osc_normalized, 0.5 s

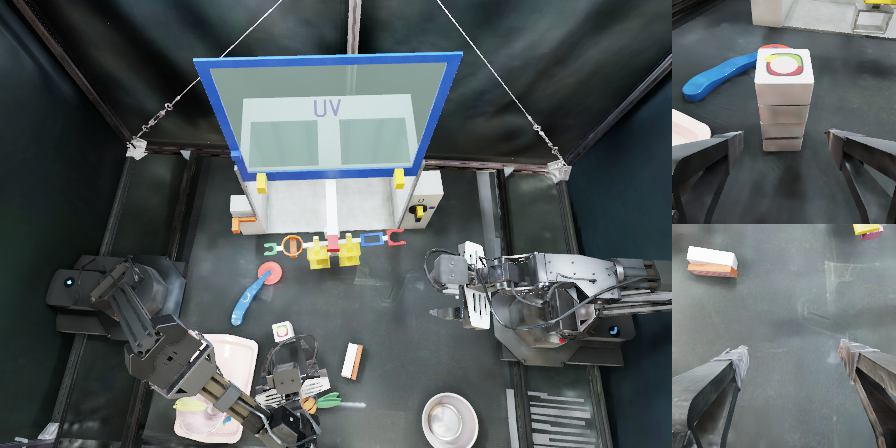R 2 -190 219, 0 58 -82, 100 -1 0, 61. L -100 104 49, 87 25 -43, 29 -96 3, 61. Camera -192 -4 1000, 39 2 -92, 6 -100 1

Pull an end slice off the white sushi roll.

[0.000, 0.000, 0.000, 0.000, 0.000, 0.000, -0.99, 0.014, 0.009, -0.003, 0.004, 0.002, 0.015, -1.00]
